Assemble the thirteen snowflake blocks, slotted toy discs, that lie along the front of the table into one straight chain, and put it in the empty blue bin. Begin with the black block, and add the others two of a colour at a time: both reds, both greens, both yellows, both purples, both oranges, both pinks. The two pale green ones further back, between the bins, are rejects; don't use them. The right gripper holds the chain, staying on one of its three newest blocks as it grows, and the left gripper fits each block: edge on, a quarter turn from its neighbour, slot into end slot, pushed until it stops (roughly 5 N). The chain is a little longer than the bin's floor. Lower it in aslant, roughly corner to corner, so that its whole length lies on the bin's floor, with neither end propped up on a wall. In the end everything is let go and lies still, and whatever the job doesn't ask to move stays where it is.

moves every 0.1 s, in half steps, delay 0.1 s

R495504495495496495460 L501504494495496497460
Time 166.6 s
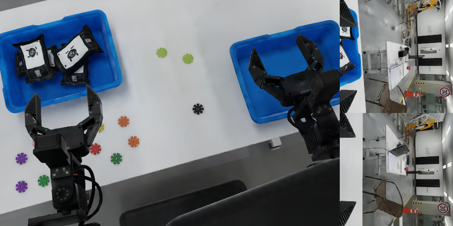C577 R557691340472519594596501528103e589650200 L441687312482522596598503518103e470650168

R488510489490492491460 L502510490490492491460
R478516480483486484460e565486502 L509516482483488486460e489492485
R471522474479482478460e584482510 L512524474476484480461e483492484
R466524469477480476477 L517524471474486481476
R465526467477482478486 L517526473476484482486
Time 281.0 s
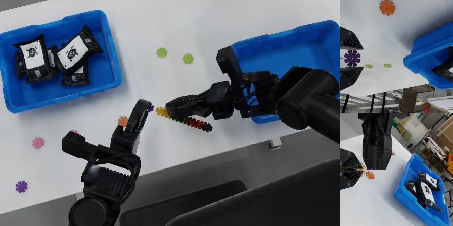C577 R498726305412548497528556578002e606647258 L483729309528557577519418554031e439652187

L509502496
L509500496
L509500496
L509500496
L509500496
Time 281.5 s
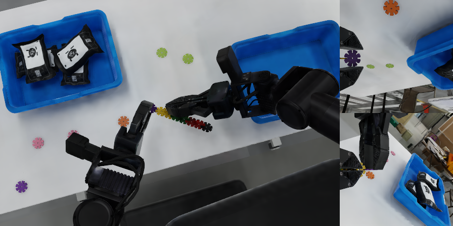C577 R498726305412548497528556578002e606647258 L485729308527557577519418554031e440652187

L509500498
L509500498
L511502497
L514502495
L512502495
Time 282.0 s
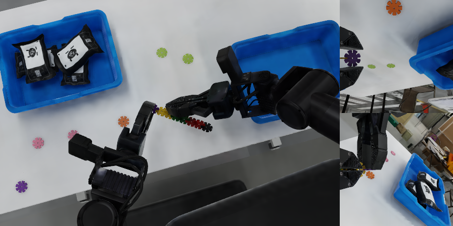C577 R498727305412548497528556578002e606647258 L486729308527557578519418554031e441653187

L511500497
L509500496
L509500496
L509500498
L509500498
L507500498
L507500498
L504500499
L504500499
hold
R500498500500500500515 L500500500
R500498500500500500515 L496500501
R502488507500500500512 L494500501
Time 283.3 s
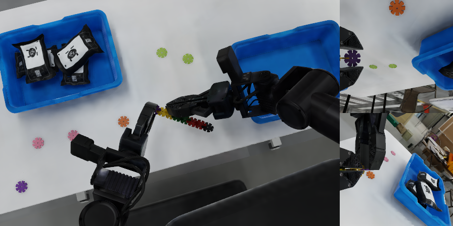C577 R498726305412548497528556578011e607647258 L489730307529557577518418554031e441653187

R507480514498500500505 L484498506
R513474515514500495500 L480500507490498506490
R516474512527500490500 L475500508479498509490
R517484490532500487500 L471490518477498511490
R516494477534500488500 L468488521476498513490
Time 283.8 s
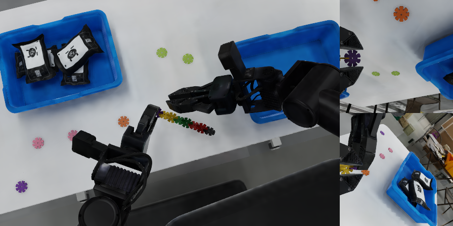C577 R500720309415552506531541586015e612645257 L488731306527569567522427565031e441653189

R510502469532498487500 L477488519476498513490
R506506468530498487500 L487488519476498513490
R505502472532498487500 L498488518477498511490
R507504471532498487500 L498486518477498511490
R507504473532500487500 L500488516477498511490
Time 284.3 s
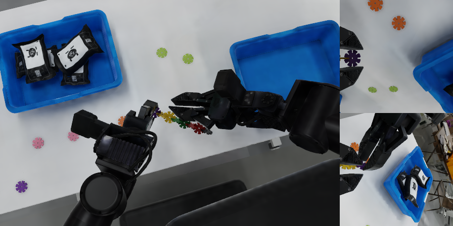C577 R502719305421557523534509594015e618643251 L488731306519586547529449581031e443655198

R504506474532500487500 L502488517477498511490
R499508479525498490500 L503492515481496510490
R494512484518498492500 L503492515486496507490
R492510490518500492500 L504494509486498507490
R493510488514500493500 L500496510488498505490
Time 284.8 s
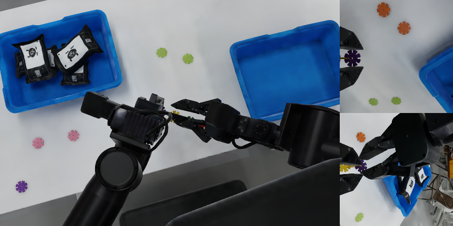C577 R501720303426556537534483593015e619643248 L491730306513595530533467589031e448657208

R495510488514500493500 L497496512490496506490
R498510491516500494500 L492498506488496505490
R498508489507500496500 L492496508493498502490
R502508490 L489496512e490496514
R503506497 L488500507
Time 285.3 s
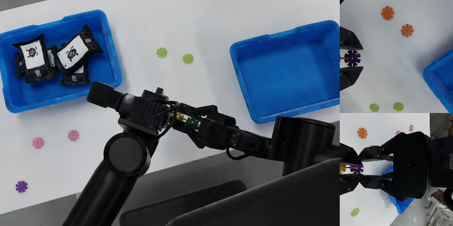C577 R500721302428555543533473590015e617644247 L493729306511597523534474591031e450657213

R503506497 L484500506
R503506497 L482500506
R503506497 L482500506
R503504497 L486500505
R502502499 L493500502
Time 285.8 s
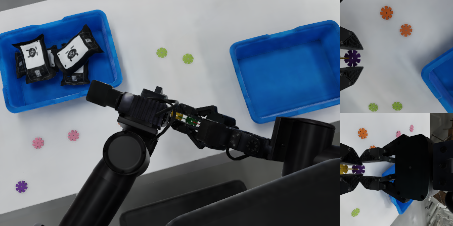C577 R500721301428555542533474591015e617645247 L492729307510597523533474591031e449657214

hold
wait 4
R488506505
R477512511500502500500
R476516513
R483516512
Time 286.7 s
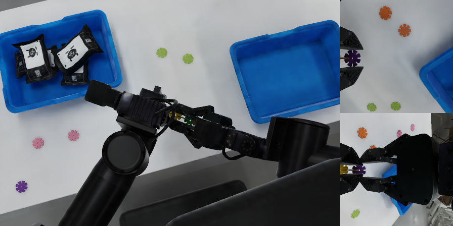C577 R497724303429555543534474590015e614646247 L491729307510597524533475591031e448656214

R491512510 Le485494509
R495506505 Le481494512
R497502503500500500485
R498500501500500500485
R498498501500500500491
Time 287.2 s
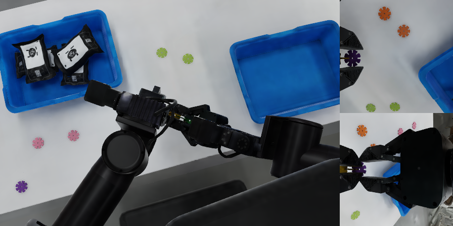C577 R497726303429556543534473590001e612647247 L491729307509597523533475591031e447656215

hold
hold
hold
L502500499500500500514
L502500499500500500514
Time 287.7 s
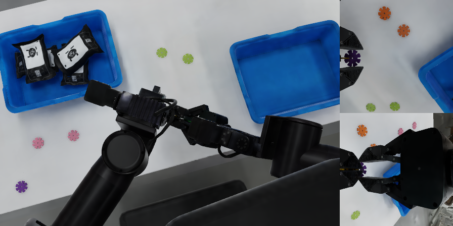C577 R496725303429556543534473590001e612647247 L491729307510597524533475591035e447656215

L502502499500500500511
L498502501500498500505
hold
hold
hold
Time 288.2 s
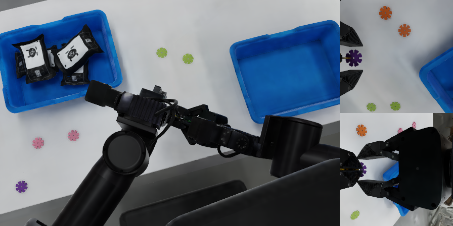C577 R496725303429556543534473590001e612647247 L491729307510597524533474591043e445655215

L481494495500500502500
L461488491
R500502500495500503499 L439492479497504503500
R500502500491500504499 L429498470493508504500
R503502505491500504499 L430498473493508504500
R503500505484500506499 L430498473495506505500
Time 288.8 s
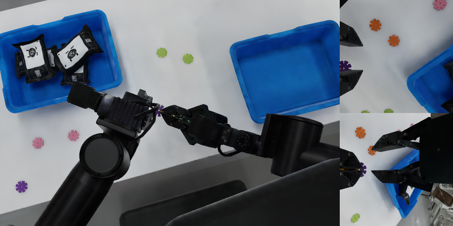C577 R496726303427556539534481592001e612647248 L477727302509598519537479590043e436652211

R507502506478500507499 L429500468497506503500
R508500510480500505499 L434504467497504503500
R506500510482500508499 L432506467495504505500
R506502508479500509499 L434506465495506503500e447470481
R506502508480502507499 L433504469497504503500e449468481
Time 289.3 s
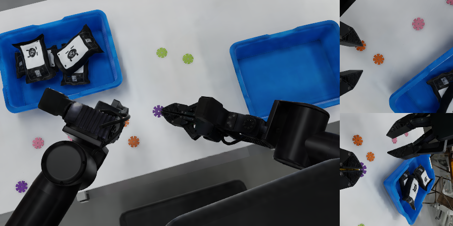C577 R496726303423557528534500594001e612647250 L464728295508598516541482589043e426647206

R504500509480502507499 L430504466497504505500
R504502507478500507499 L435506464495506503500
R506502508480500505499 L434508465495504503500
R504500509480500507499 L434508465495504505500
R502500507477500509499 L431510463495504505500
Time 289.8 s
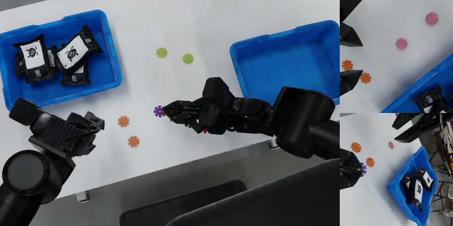C577 R497726304419557517533520592001e611647252 L449729287507599513545486588043e416640201

R506502510480502507499 L434510465495504503500
R506502510480502507499 L433512463495504503500
R505502505477500509499 L431512463495504503500
R504500507480500507499 L433512463495504505500
R504500509480502507499 L432512465497504505500
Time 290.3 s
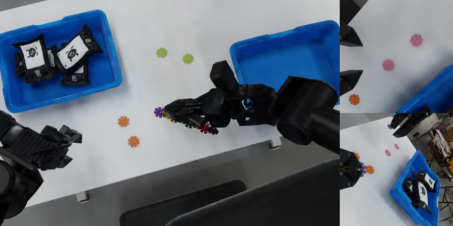C577 R498726304415553506531540587001e609647255 L433732279505599509549489587043e409632198

R502500509480502507499 L433514461495504503500
R504502509480500507499 L435514462495502505500
R502500507484500506499 L434516465495504505500
R504500509488502505499 L437518462495506503500
R501500504489500503499 L435516464495504503500
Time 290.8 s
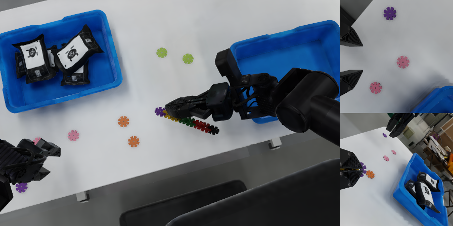C577 R498726305412548498528554579001e606648257 L419736271504600506552493585043e404626195

R503500505494500501499 L437518464495504503500
R501498504e497504495 L435524464493504504500e499496498
Re498504491 L438522466493504504500e500500500
L451526474495504503500
L459528476497504503500
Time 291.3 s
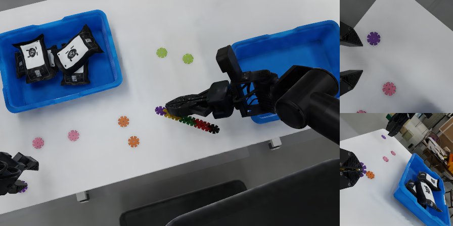C577 R498726306412548497528556578001e605648257 L404742263501600501556498583043e403624195

L467524482498502501500
L473520485498502501500
L478516488
L487514493
L493516496
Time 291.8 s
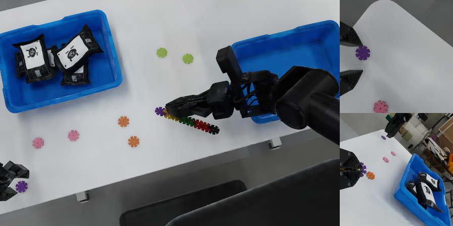C577 R498726305412548497528557578001e605648257 L398746259500600500557500582043e403625197

L497516497
L497514497
L495512497
L495514497
L498510500
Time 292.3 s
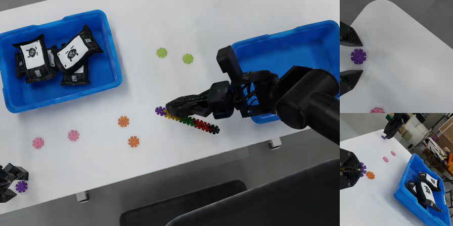C577 R498726305412548497528557578001e605648257 L396750259500600500557500582043e404627198

L500504500
hold
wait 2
L499508498498502500500
L497514497
L498514501
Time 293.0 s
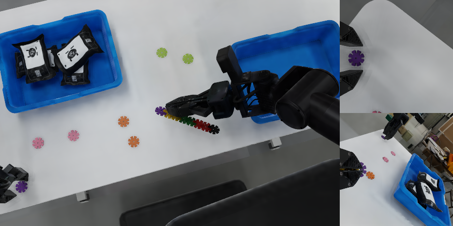C577 R498726305412548497528557578001e605648257 L396752258500600499558501582043e405628199

L500510502
L501506502
L502504500
L502502500500502500472
L500502500500502500472
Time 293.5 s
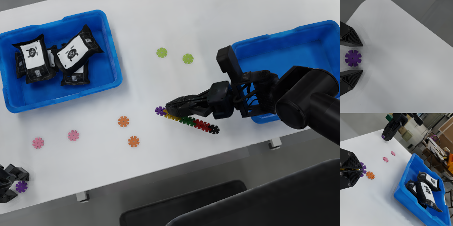C577 R498726305412548497528557578001e605648257 L396753258500600499558501581034e406629200

L500500500500500500479
L500500498500500500486
L500500498500500500486
L500498500500500500486
L503478503
L511458507
L531444524512496495490
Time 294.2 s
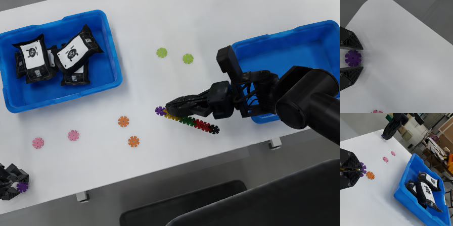C577 R498726305412548497528557578001e605648257 L397749260500600499558500581031e405627198

L553440536521494489490
L560454531519496488490
L557470526517496490490
L556478530519494490490
L556480530516494492490
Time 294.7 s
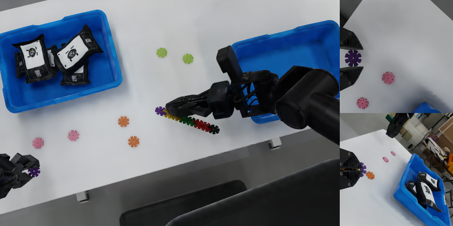C577 R498726305412548497528557578001e605648257 L412738271510598520552478583031e402622191

L561484529516496492490
L564484534517496490490
L566488533515496489490e521524482
L565488536515496491490e525530483
L565488536515494491490
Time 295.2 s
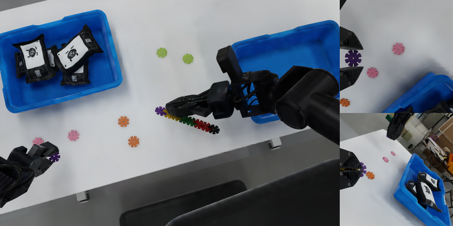C577 R498726305412548497528557578001e605648257 L425734280515593533547464581031e405625188

L567490537515494489490
L567490537517496490490
L565492536516496492490
L568494533515496491490
L570494535515496489490
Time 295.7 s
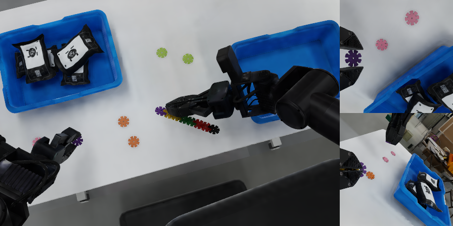C577 R498726305412548497528557578001e605648257 L441731290520586546541450576031e411632186

L568492535515496489490
L568492535515494491490
L569494537517494490490e547540495
L572494536517496490490
L567498531515494489490
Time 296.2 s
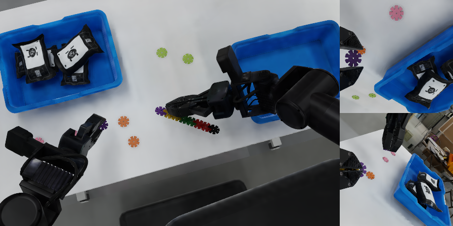C577 R498726305412548497528557578001e605648257 L457729299524577559533436569031e421641186

L569498531517494488490
L569500529517494488490
L564500526517494490490
L556500522517494490490
L546502515515494491490
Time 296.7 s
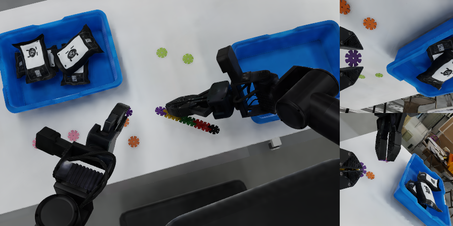C577 R498726305412548497528557578001e605648257 L472728307527563573524422559031e431648186

L537504509510496492490
L528502505508496494490
L520502503e524510495
L519504498
L518502500
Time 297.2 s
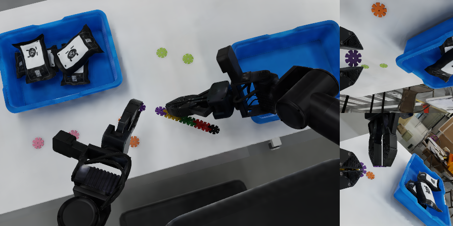C577 R498726305412548497528557578001e605648257 L479728309528557577519418554031e437651186

L515502499
L516502500
L515502499
L513500499
L506500501
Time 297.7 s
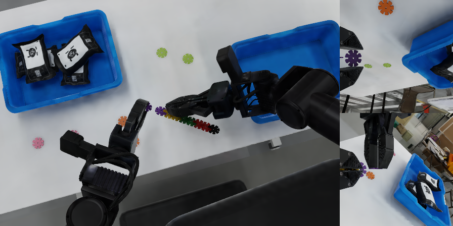C577 R498726305412548497528557578001e605648257 L482728309528558577519418554031e440652186

hold
hold
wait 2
L500504498501502502490
L502508499
L505506497
